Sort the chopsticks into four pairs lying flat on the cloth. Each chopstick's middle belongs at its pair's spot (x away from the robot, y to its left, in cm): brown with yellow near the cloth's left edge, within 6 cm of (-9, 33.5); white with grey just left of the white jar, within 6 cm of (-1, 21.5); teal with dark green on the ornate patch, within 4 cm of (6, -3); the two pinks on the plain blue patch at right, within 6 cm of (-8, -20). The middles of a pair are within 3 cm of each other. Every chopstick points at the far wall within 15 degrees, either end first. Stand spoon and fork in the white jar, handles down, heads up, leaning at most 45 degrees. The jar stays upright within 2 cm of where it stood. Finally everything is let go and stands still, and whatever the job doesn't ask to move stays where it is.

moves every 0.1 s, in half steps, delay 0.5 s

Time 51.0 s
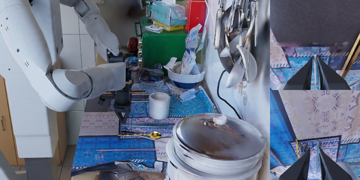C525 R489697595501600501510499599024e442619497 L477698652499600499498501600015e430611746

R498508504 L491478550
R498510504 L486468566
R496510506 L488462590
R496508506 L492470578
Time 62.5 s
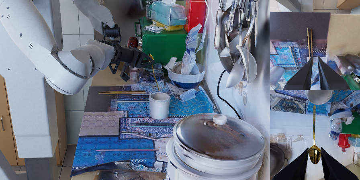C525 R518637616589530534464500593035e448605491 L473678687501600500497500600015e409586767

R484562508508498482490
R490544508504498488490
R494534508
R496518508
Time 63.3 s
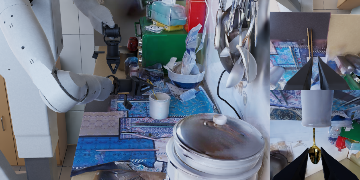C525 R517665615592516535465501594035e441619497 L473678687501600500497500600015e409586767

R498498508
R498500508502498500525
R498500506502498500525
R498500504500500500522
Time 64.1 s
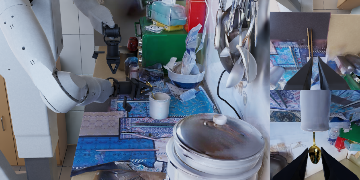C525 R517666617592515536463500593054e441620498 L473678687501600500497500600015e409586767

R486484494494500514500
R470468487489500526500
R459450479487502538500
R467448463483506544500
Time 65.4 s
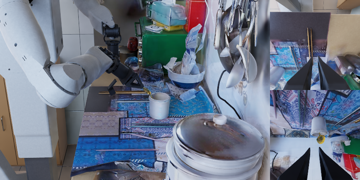C525 R505664606564575518474499596026e442612492 L473678687501600500497500600015e409586767

R509528460495516550500
R511528458497518550500e520498516
R511528460497518552500e524496519
R509532460499518552500
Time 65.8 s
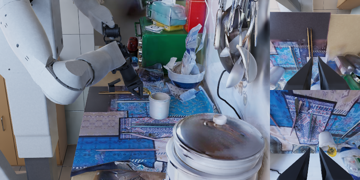C525 R506670597532595505487500599026e446611494 L473678687501600500497500600015e409586767

R511532460501516552500
R509536462503516550500
R509540464503516546500e539476521
R507544476501510532500e538474519
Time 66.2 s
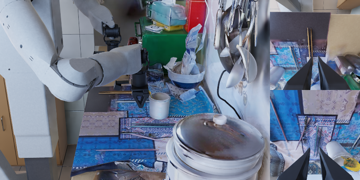C525 R506677588494600501499499600026e451610497 L473678687501600500497500600015e409586767

R514540482499506520500
R520514497502504506500
R508502504e510492504
R500496504
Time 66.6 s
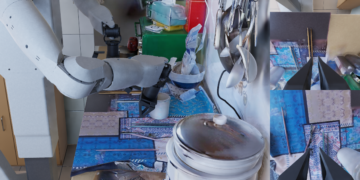C525 R505685581458591505511499599026e455609501 L473678687501600500497500600015e409586767

R504494502
R506494500
R504496500
hold
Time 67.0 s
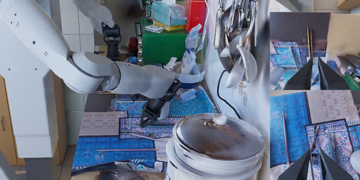C525 R507691578451587507514501599026e459608504 L473678687501600500497500600015e409586767

hold
hold
hold
hold
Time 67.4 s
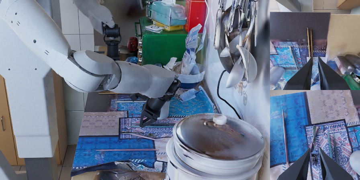C525 R507691578451587506514501599026e460607504 L473678687501600500497500600015e409586767

hold
R502528498500500500491
R504556498500498500491
R502556496498498502495
R488544502e510500514
R490526504e512490506
R504510500
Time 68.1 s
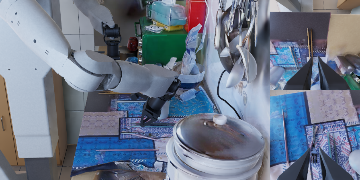C525 R508691579451587508514499599023e460607504 L473678687501600500497500600015e409586767

R508502502
hold
hold
hold
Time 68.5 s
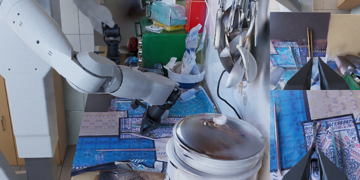C525 R506700578450586506513500599017e461609507 L473678687501600500497500600015e409586767

hold
hold
hold
hold
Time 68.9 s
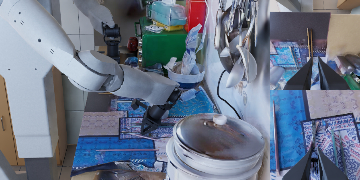C525 R507700579450587507513500599017e462608507 L473678687501600500497500600015e409586767

hold
R498498498
R498494498
R500500498
R500508498
R500510498
R500510498
R498506502
R496504502
R496502502502500500483
R498502502502500500483
R498502500500500500487
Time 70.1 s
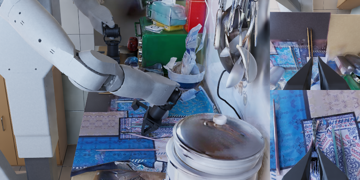C525 R508701578451587506513500599017e462608508 L473678687501600500497500600015e409586767

R498502498500500500487
R498502500500500500487
R498484500
R498466500
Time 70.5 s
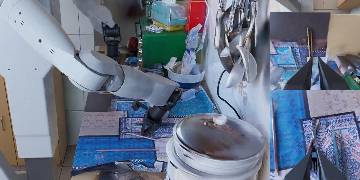C525 R508701578451587506513500599014e462608508 L473678687501600500497500600015e409586767

R500448500
R508440492
R514458490e510468482
R512478494e508478490
R508490496
R502496500
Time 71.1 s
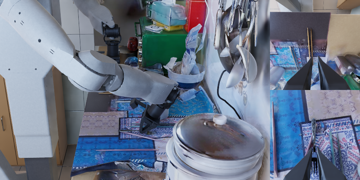C525 R505698580450586506512499599014e462607507 L473678687501600500497500600015e409586767

R502496498
R504496498
R502496498
hold
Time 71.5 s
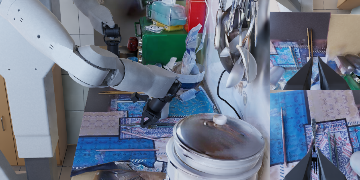C525 R507692579451587506512500599014e463603504 L473678687501600500497500600015e409586767

hold
hold
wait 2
R504486506500488488490
R510472510499478476490
